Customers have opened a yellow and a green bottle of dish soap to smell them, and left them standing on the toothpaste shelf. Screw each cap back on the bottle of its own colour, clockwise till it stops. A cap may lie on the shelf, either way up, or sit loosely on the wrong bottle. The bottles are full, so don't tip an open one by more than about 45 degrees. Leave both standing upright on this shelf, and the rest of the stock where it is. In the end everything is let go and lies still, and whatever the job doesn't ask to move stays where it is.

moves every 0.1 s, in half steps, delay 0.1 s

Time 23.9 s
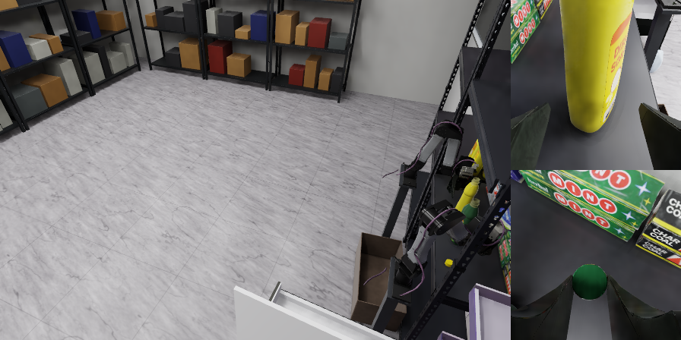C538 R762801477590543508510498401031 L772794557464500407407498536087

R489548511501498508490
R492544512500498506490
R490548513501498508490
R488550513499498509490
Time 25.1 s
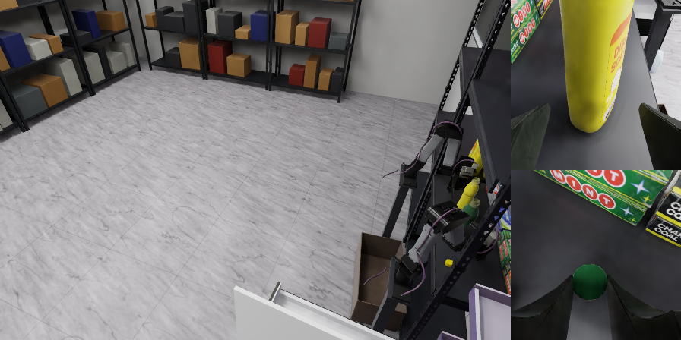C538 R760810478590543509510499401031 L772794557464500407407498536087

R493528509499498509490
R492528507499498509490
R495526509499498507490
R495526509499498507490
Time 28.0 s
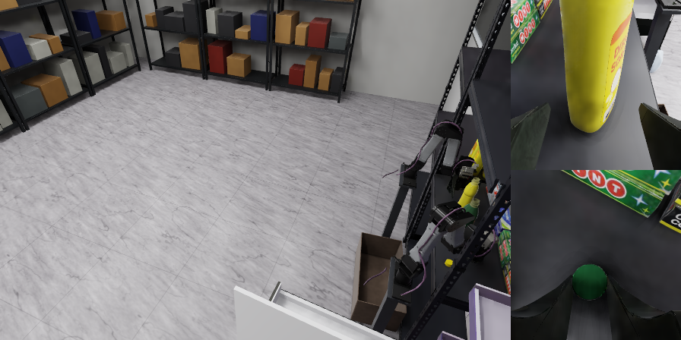C538 R761815479589545510511499401031 L772794557464500407407498536087

R490520496
R489520494498502505490
R487520494499502507490
R487520494499500507490
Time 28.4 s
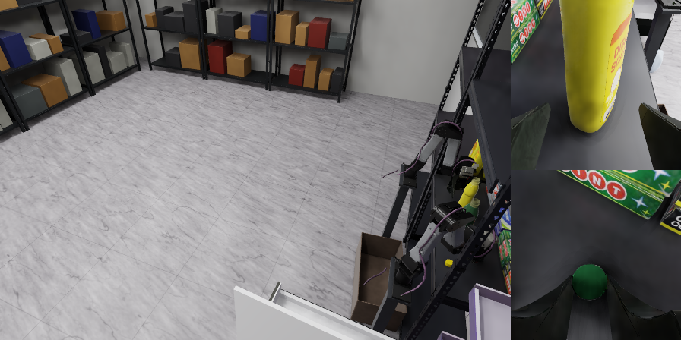C538 R761815479589544510511500401031 L772794557464500407407498536087

R487518494499500507490
R487518494499500507490
R487518494499502507490
R487518494499502507490
R487518494499502507490
R487518494499500507490
R487518494499500507490
R488518496499500507490
R487518494499500507490
R487518494499500507490
R487518494499502507490
R487518494499502507490
R487518494499500507490
R500500500500500500490
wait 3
R500502500500500500526
R500502500500500500526
R500502500500500500522
hold
hold
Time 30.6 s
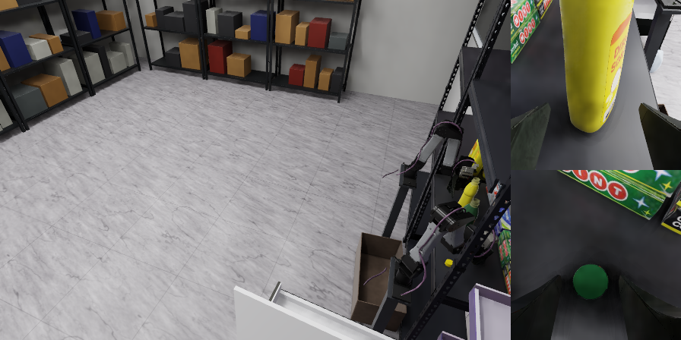C538 R761815480590543510511500401056 L772794557464500407407498536087

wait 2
R499492498
R499484498
R499460498
R499436498501500502500
R486418497500500504500
R480402497501500502500
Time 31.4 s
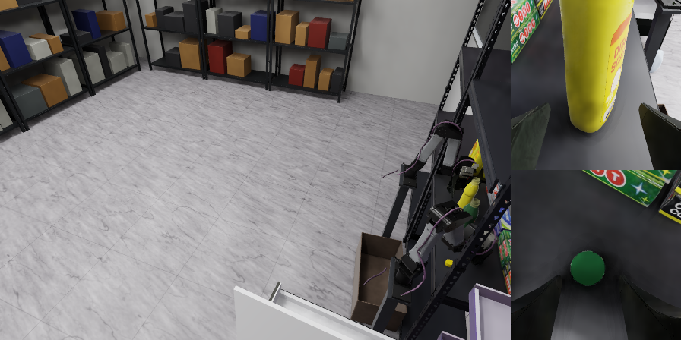C538 R757815478585552509511498401056 L772794557464500407407498536087

R467406498501498504500
R455422496499496509500
R466442501500496506500
R465448503500494511500
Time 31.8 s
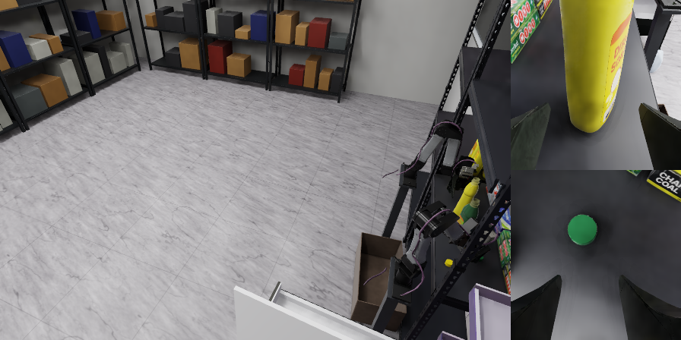C538 R747809475577563507512496401056 L772794557464500407407498536087

R452454504497492519500
R471454508499494509500
R482450514501490508500
R474456510499488518500
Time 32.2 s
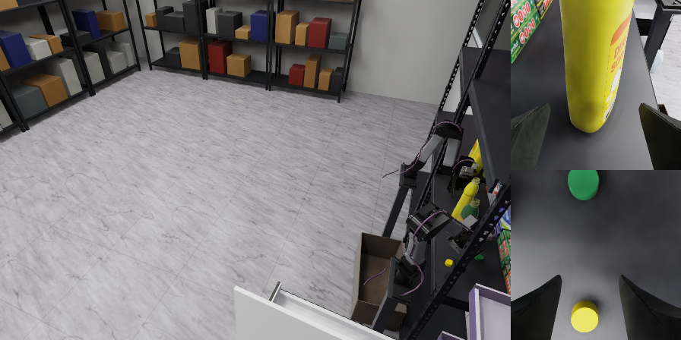C538 R736808474564577505516493402056 L772794557464500407407498536087

R464464508498486527500
R469466508498484527500
R479478506500484522500
R486494503501486519500
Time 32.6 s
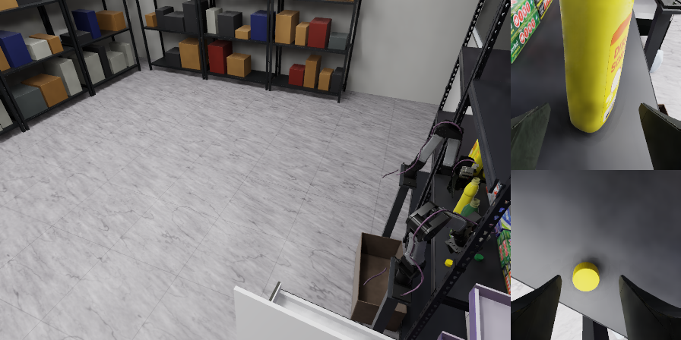C538 R726807474545589505522494403056 L772794557464500407407498536087

R489502500502488514500
R497502499503490507500
R505498496503494503500
R506500493
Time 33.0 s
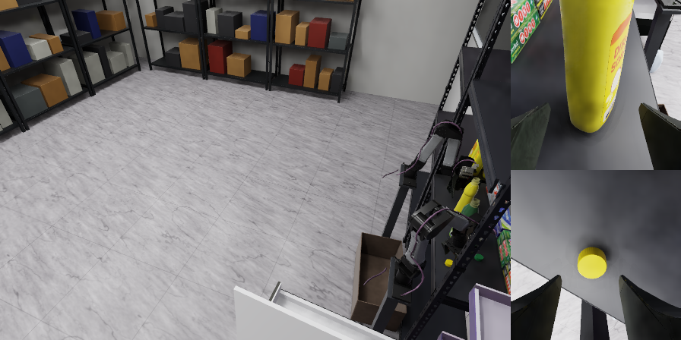C538 R723810474537593506527496404056 L772794557464500407407498536087

R503502492503496501500
R501504491503496501500
R501508493
R501514493
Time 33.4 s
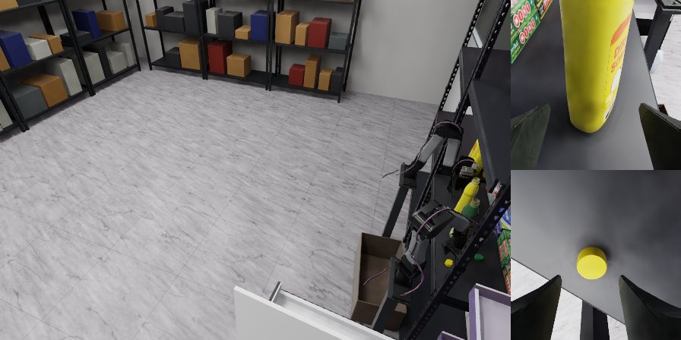C538 R722811474535593508527498404056 L772794557464500407407498536087

R501510493
R501504491
R503498490
R503498492
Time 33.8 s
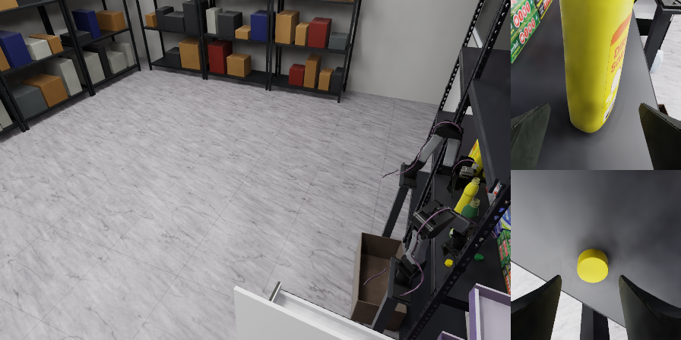C538 R722813474534594508528498404056 L772794557464500407407498536087

R503498492
R503498492
R503498492
R503498492
R504498494
R503496497
R502496499
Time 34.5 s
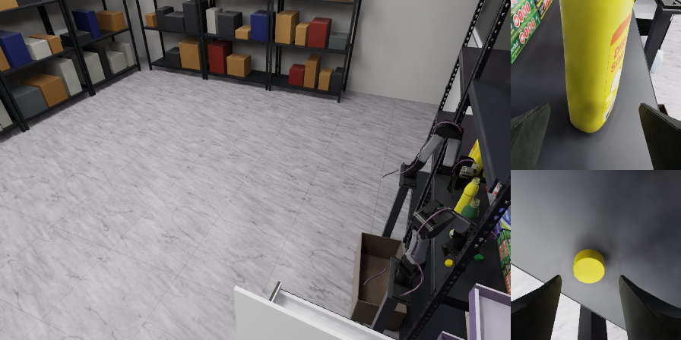C538 R722813473535594508528498404056 L772794557464500407407498536087

R502496499
R502496499
R502496499
R502496499
R502496499
R502496499
R502496499
R501496502
R501496502
R501496502
R501496502
R501496502
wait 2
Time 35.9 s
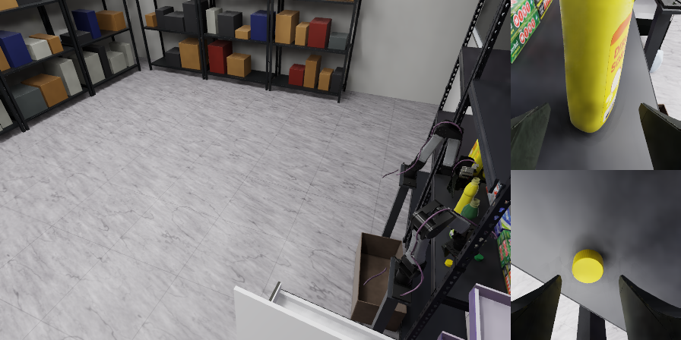C538 R723813473535593508529498404056 L772794557464500407407498536087

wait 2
R500504500 L497500493
R499508503 L496500484
R497518503 L491500467
R496526501 L489500452
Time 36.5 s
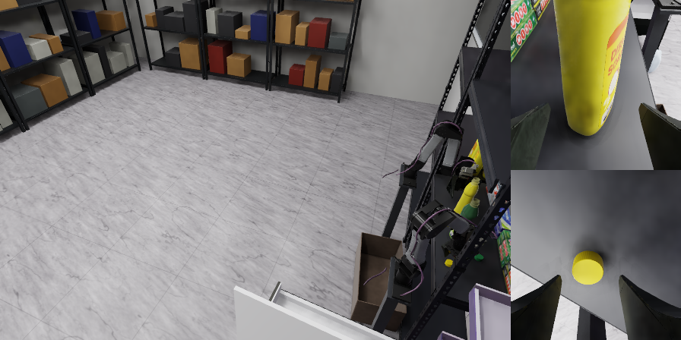C538 R723813473536593509529498404056 L770794556463500407407498537087

R496532500 L488500442
R493536499498502505500 L488502438
R491532499497502508500 L492500443500494500500
R490526497497502508500 L496502448500492500500
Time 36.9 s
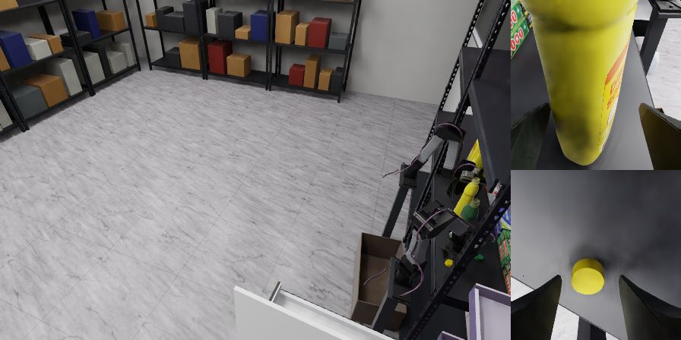C538 R723817473537592509529498404056 L765795546461501408408498539087

R496518500 L501500461500492500500
R496514500 L502502473500492500500
R496512500498502505460 L507500484500494500460
R496512500498502505460 L507500491500496500460
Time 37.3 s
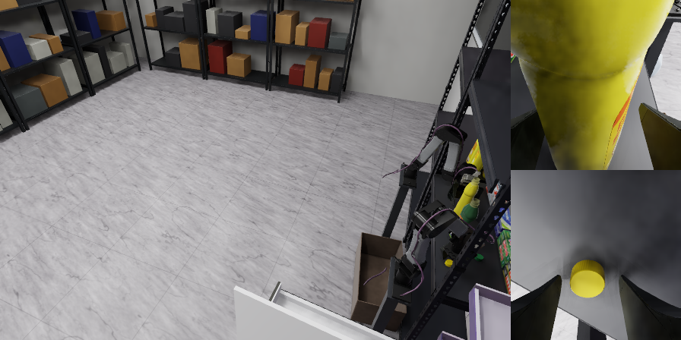C538 R723818473537593509529498404047 L765795541462501407407498538079

R496512500498502505462 L506500493500496500460
R495512498498502505469 L505500496500498500460
R495512498497502503469 L505500496500498500460
R496512500497502503469 L505500496500498500460
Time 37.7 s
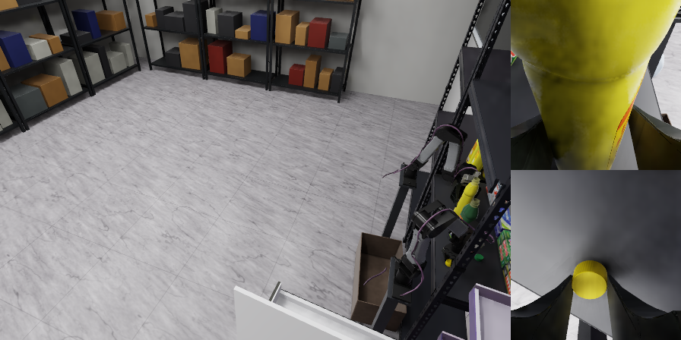C538 R723818473536593510529499404032 L765795541463501407407498537064

R496502500 L502500495501498497490
R497490499 L500498494
R494466502496498501490 L495498493502498488490
R495440509 L489498494502498484490
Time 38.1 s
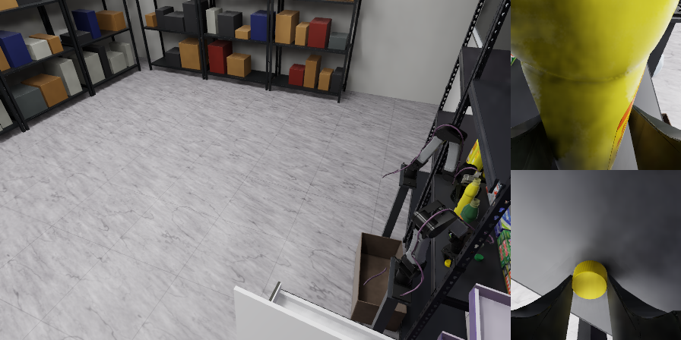C538 R721818472534594509529499404032 L765795540463502407407498537063

R499414520497488488490 L483498494501498476490
R502402527497482482490 L481496495501498471490
R502422521495484483490 L483496496500498474460
R496428523491476482490 L484494498499498470460
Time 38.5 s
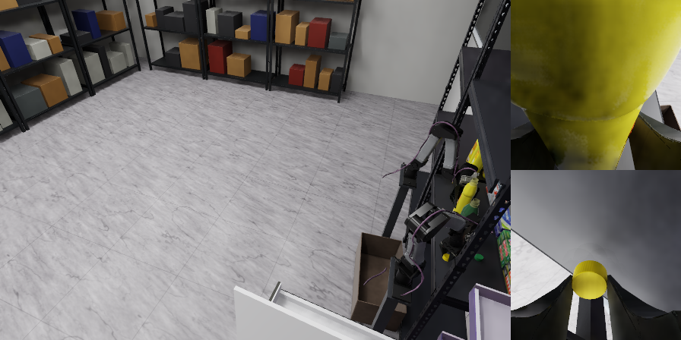C538 R717808475534593511535498406032 L762795539464508407407503537057

R486428525486466482490 L483496496499498466460
R486422529485458480490 L479496496500500463460
R496420532487454477490 L479498496500500461460
R500424532485452480490 L481500495501500461490
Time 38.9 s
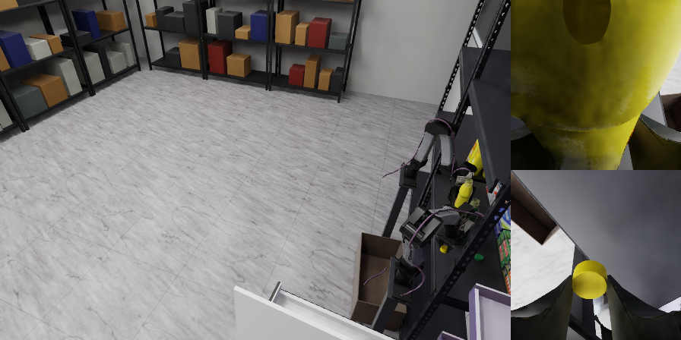C538 R712797480539591514554490416032 L758795538466517408409516537056

R502430532484452483490 L481500495502500462490
R505430535482450483490 L481502495502500462490
R506432536482450483490 L483504494503498464490
R509432539482448483490 L487504494502498467490
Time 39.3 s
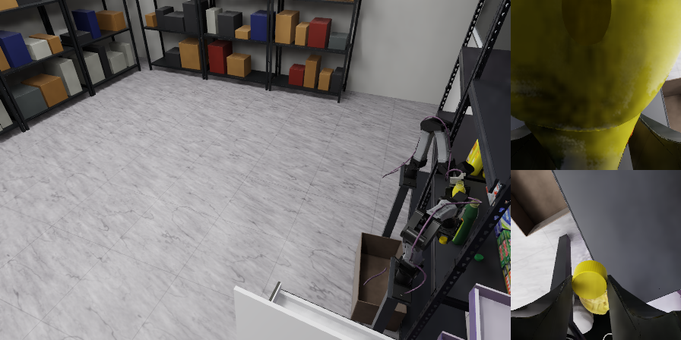C538 R710787486540590519573482434032 L754795538468525409413531539056

R511438539481450484490 L490504496501498471490
R512442540481448484490 L497502497502496478490
R513444542481448484490 L502502499502496484490
R514444546481448486490 L506500500501494491490
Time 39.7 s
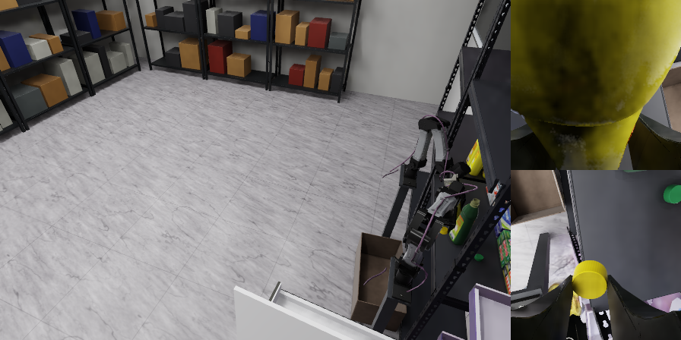C538 R710780492539589523585475454032 L751796537469530410418540541055

R515446548480448487490 L507498501500496496490
R516448552480448487490 L509498501501494497490
R515448554481448486490 L509498501
R517450558481448486490 L510498503
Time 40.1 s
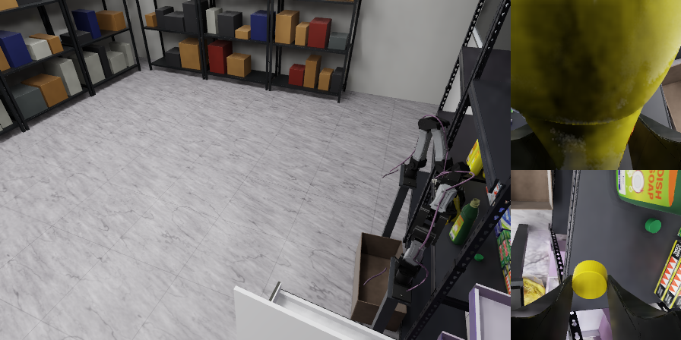C538 R711771500536589527593467483032 L750796537470531410419542541055

R515452559481446486490 L510498503
R517454562481446486490 L510498503
R517456562482446488490 L510498503
R516458567482446488490 L512496502
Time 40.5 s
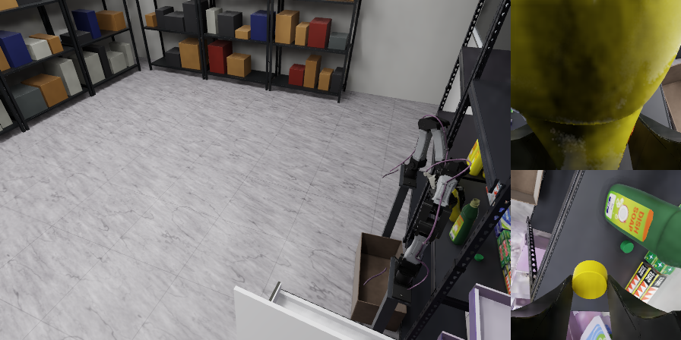C538 R713765508534590528592462507032 L750796537470531410419542541055

R517462569484444487490 L510496503
R516466571485442489490 L507496501
R518468571483442490490 L506496500
R519470574483442490490 L506496500
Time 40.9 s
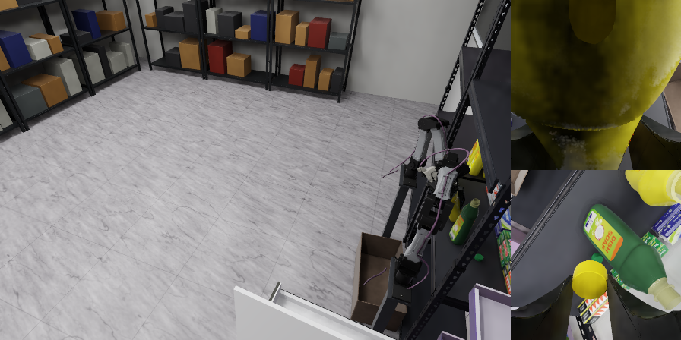C538 R716759517532590529585459534032 L750796537470532410419542541055

R522474575485442489490 L506496500
R514484555489458494490 L506496500
R515486548491460493490 L506496500
R516488545491462495490 L506496500
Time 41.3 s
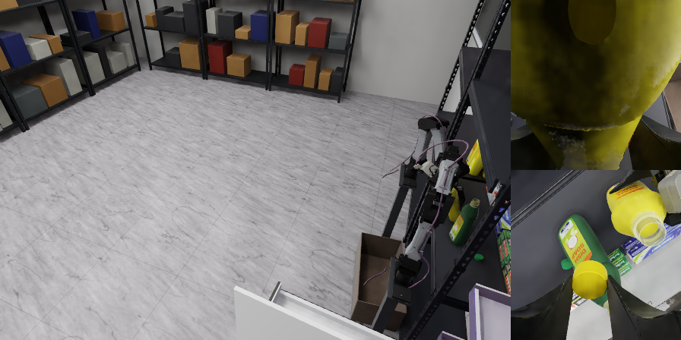C538 R719755526528591530571459557032 L750796537471532410419542541055

R517488547491462495490 L506496500
R512496536492472497490 L506496500
R514498529493476499490 L506498500
R514498524493478499490 L504498500
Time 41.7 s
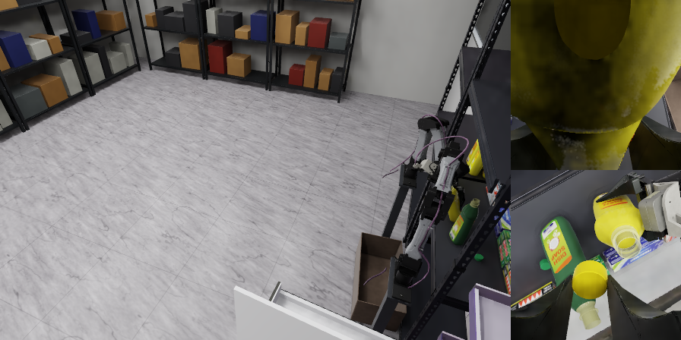C538 R722753531526591531562459567032 L750796537471532410419542541055

R515498526495478498490 L504498500
R516502524495480498490 L504498500
R516502519495484498490 L504498500
R519504516496484500490 L504498500
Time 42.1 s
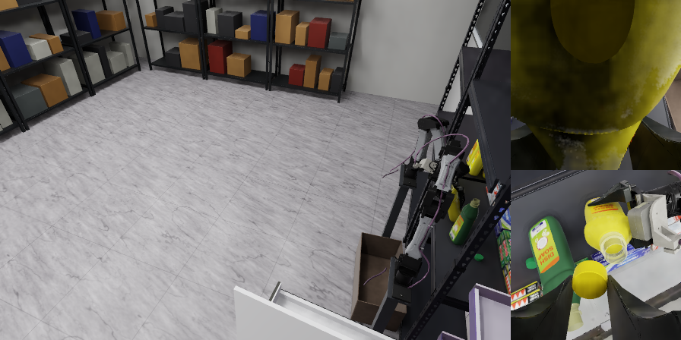C538 R723752534525591532554459574032 L750796537471532410419542541055

R520504513494486500490 L504498500
R517506510496488500490 L504498500
R513506510496492501490 L504498500
R509508507 L504498500
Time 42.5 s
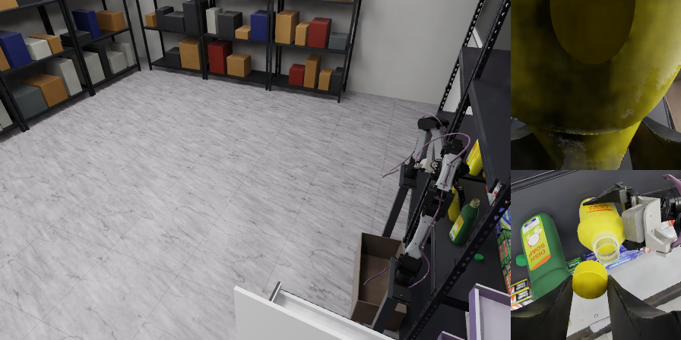C538 R725751535524592532549460578032 L750796537471532410419542541055

R509508507
R507510506
R507510506
R506510504
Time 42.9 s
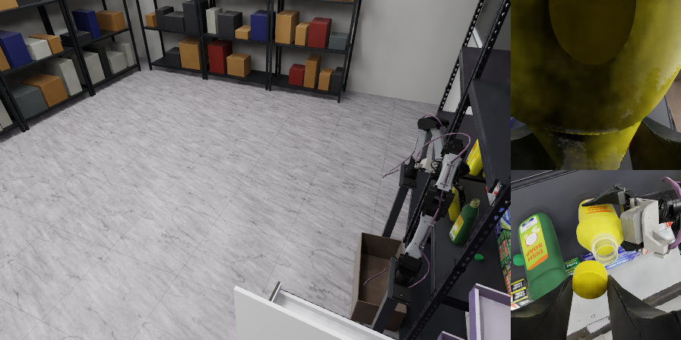C538 R725751535523592532548460578032 L751796537472532409418542540055

R506510504
R506510504
R506510504
R506510504
R506510504
R506510504
R506510504
R506510504
R506508504 L496498500
R505504502 L496498500
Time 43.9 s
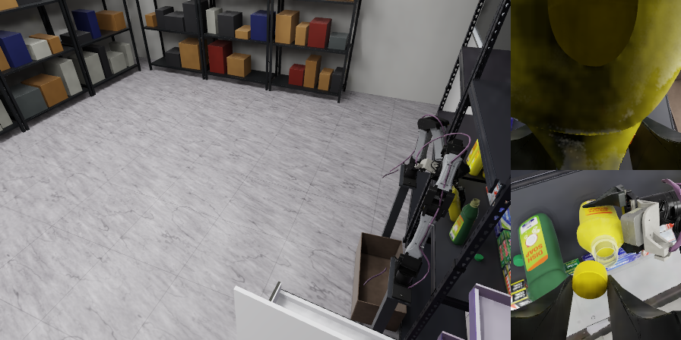C538 R725752536522592531548462579032 L751796537472532409418542540055

hold
hold
hold
hold
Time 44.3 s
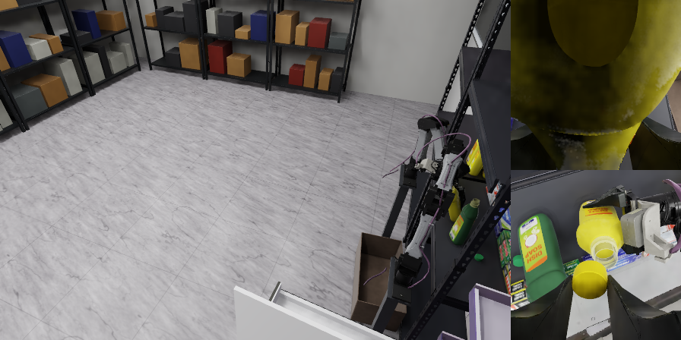C538 R726752536522592531548462579032 L751796537472532409418542540055

R501500502502502499490
R503502503
R505504507503506501490
R509506511503510503490
R512506514504512505490
R512506514505516507490
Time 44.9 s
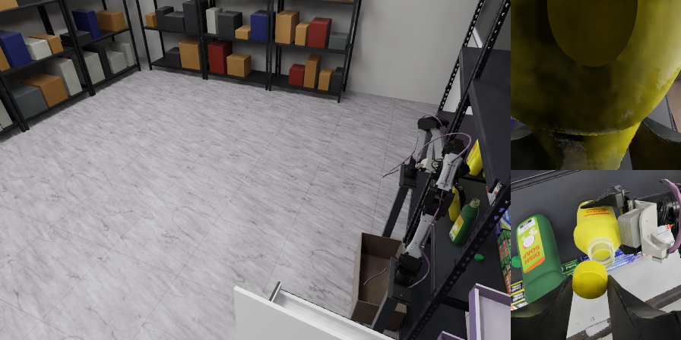C538 R727752537522592532549461578032 L751796537472532409418542540055

R509506511505516507490
R509504511507516506490
R506506510507516506490
R507506508507516506490
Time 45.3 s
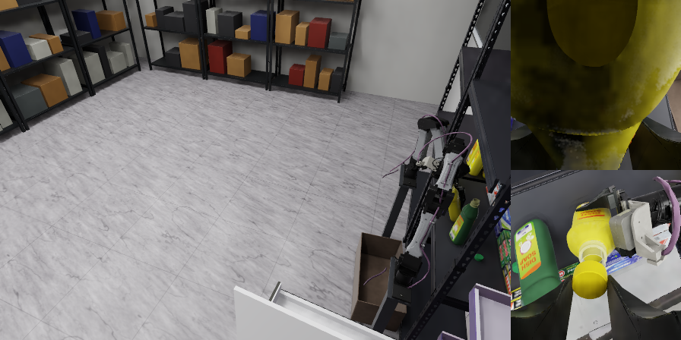C538 R729753539522592533554461574032 L751796537472532409418542540055

R507510506504514505490
R509510505503510503490
R509512505503508501490
R508514503503506501490
